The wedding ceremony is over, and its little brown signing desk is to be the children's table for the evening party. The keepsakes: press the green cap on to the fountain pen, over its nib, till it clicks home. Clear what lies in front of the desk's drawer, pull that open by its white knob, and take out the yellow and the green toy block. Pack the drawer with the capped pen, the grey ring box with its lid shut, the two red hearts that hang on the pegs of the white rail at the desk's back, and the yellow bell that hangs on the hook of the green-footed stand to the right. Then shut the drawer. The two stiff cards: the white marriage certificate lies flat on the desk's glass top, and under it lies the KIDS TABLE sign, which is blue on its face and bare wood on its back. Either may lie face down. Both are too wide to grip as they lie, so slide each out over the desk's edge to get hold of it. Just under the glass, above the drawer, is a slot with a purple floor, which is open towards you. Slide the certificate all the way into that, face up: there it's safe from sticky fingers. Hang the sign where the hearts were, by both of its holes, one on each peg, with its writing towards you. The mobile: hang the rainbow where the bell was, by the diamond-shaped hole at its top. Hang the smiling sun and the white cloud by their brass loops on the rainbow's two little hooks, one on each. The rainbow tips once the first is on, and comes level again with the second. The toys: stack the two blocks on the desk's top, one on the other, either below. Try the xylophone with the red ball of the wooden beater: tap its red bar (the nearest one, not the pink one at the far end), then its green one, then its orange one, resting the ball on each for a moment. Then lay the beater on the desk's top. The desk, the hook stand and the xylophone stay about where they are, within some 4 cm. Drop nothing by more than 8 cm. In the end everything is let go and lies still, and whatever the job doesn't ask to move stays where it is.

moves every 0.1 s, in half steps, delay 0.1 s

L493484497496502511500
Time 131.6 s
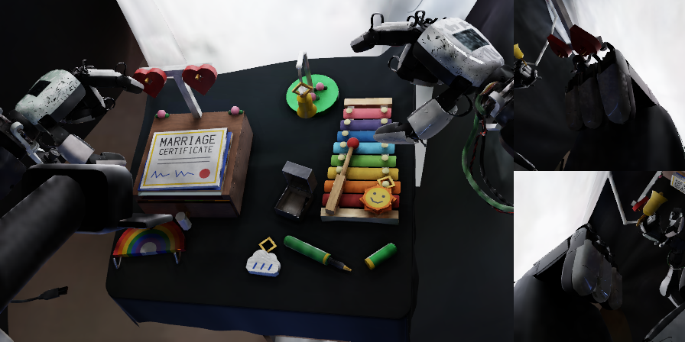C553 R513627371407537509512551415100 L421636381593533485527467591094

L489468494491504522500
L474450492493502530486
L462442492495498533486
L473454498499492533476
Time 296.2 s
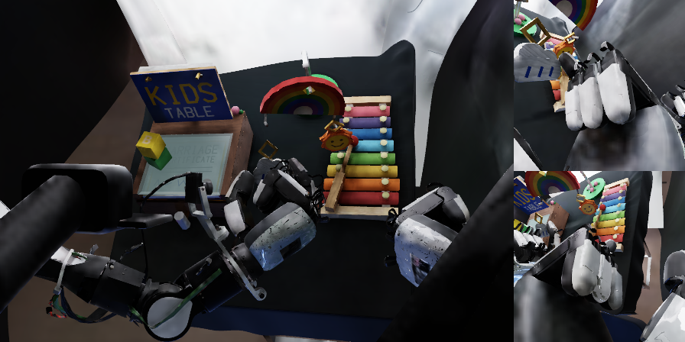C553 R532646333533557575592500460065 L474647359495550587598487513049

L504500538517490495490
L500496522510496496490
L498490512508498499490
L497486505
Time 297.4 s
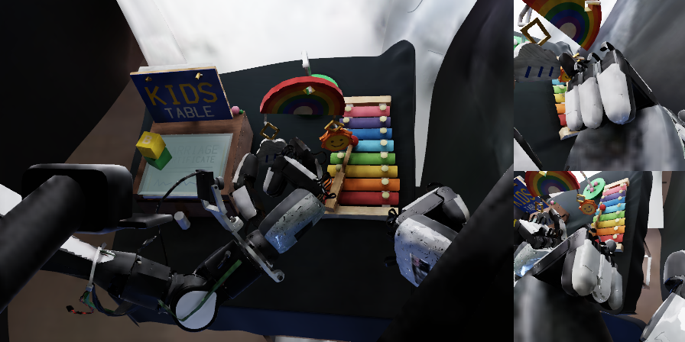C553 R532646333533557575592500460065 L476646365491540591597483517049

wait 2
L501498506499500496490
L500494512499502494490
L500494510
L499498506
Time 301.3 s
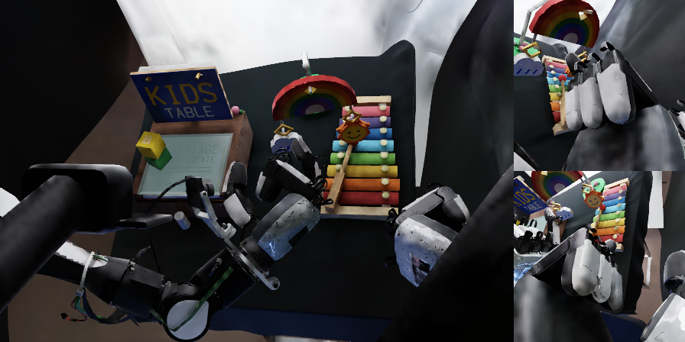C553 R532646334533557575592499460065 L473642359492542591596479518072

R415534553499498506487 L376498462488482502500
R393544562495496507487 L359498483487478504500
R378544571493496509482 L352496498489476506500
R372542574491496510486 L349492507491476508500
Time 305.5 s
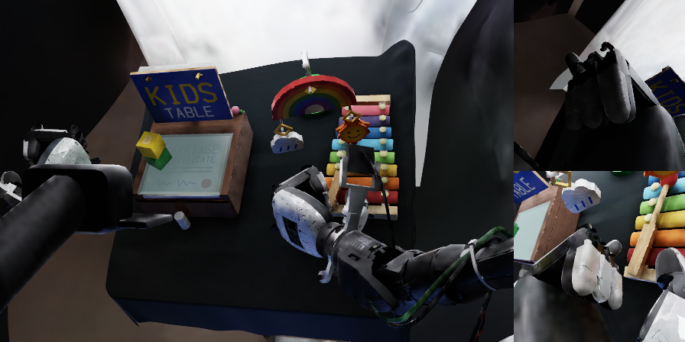C553 R493670361527562574593501464046 L378643378441563550564499577072

R500508498498500500472
R500512498498500500472
R500510498500500500466
R500506498500500500479
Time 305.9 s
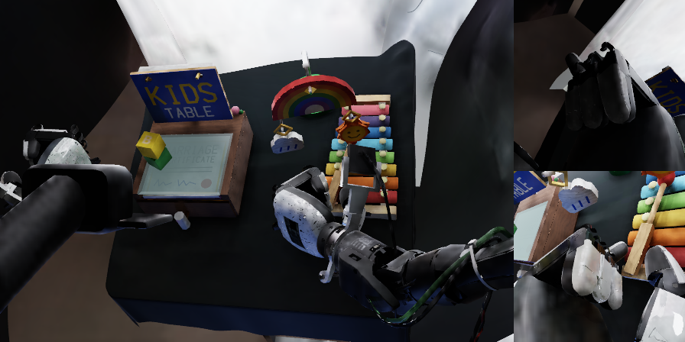C553 R494671361528562573593501464018 L378643378441563550564499577072

R498504498500500500492
R498504498500500500492
R498504498498500500492
R498502498
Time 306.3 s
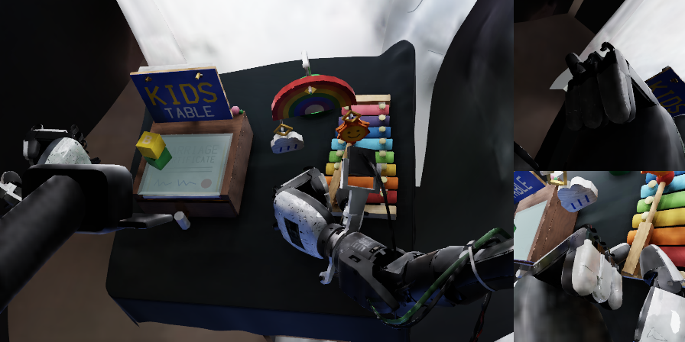C553 R494671361528562574593501464013 L378643378441563550564499577072

hold
R499504496
R499504496
hold
R496490501502498502492
R493480505505498503492
R481474507504500512492
R471470511503504518492
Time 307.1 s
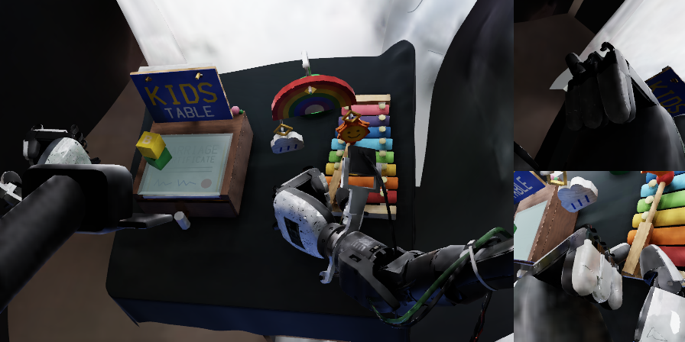C553 R493671361527563573593502464013 L378643378441563550564499577072

R460466505502504522492
R455464499500506526492
R463458472493506530492
R471454448487506533492
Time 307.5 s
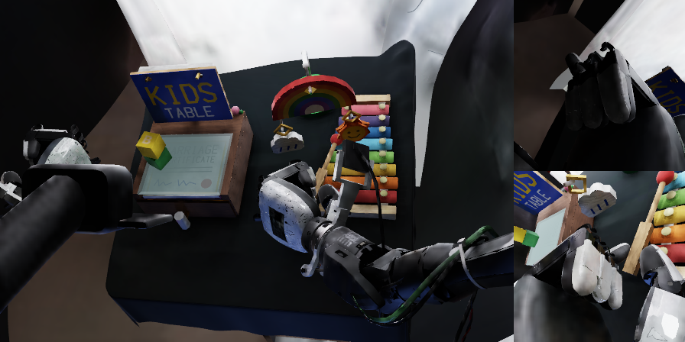C553 R486667360519569570591515460013 L378643378441563550564499577072

R505454434488504526492
R538456433491506522492
R564466435494506511492
R575468437495504507492
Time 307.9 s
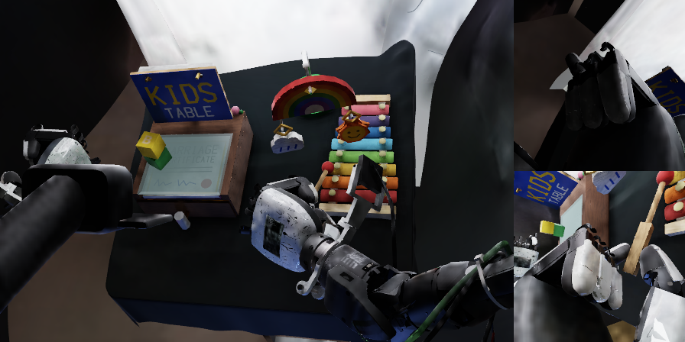C553 R485661347505580560585528456013 L378643378441563550564499577072

R568482456
R559496478504504497492
R536498494
R516492501
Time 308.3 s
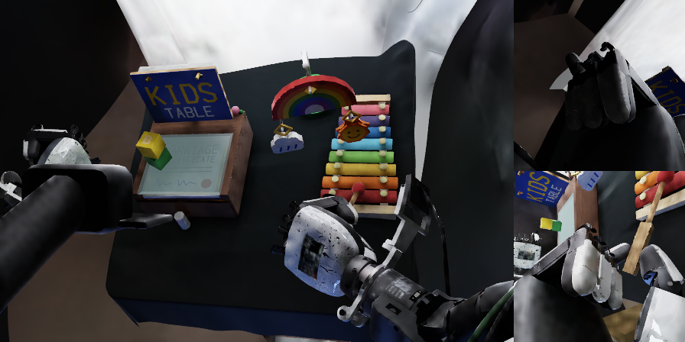C553 R494660337503583556584529454013 L378643378441563550564499577072

R507490505506500499492
R505490507506500499492
R503490508
R505490507
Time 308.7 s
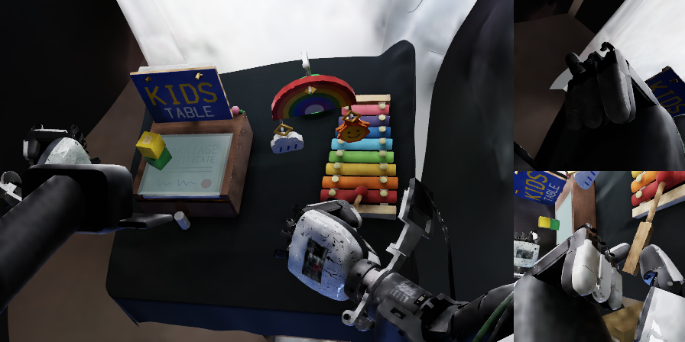C553 R495661336503583556584528454013 L378643378441563550564499577072

R505492505
R503496504
hold
hold
